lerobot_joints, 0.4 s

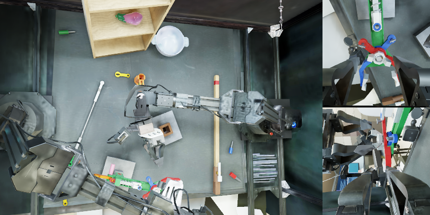R joints -8 51 -34 77 107 -24, -137 30 164, -97 -22 -12, 10 7 -99, 18. L joints -28 30 -33 -1 93 -10, -234 42 177, 0 1 -100, 94 -34 0, 57. Camera -4 200 850, 6 -26 -96, -1 -97 26
{"right_j1.pos": -8.4, "right_j2.pos": 51.3, "right_j3.pos": -33.9, "right_j4.pos": 77.1, "right_j5.pos": 106.9, "right_j6.pos": -24.4, "right_grip.pos": 28, "left_j1.pos": -28.4, "left_j2.pos": 29.5, "left_j3.pos": -32.7, "left_j4.pos": -0.5, "left_j5.pos": 93.3, "left_j6.pos": -9.6, "left_grip.pos": 91}

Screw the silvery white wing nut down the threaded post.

{"right_j1.pos": -8.4, "right_j2.pos": 51.3, "right_j3.pos": -33.9, "right_j4.pos": 77.1, "right_j5.pos": 106.9, "right_j6.pos": -24.4, "right_grip.pos": 28, "left_j1.pos": -27.0, "left_j2.pos": 29.6, "left_j3.pos": -31.9, "left_j4.pos": -0.9, "left_j5.pos": 91.9, "left_j6.pos": -60.1, "left_grip.pos": 93}
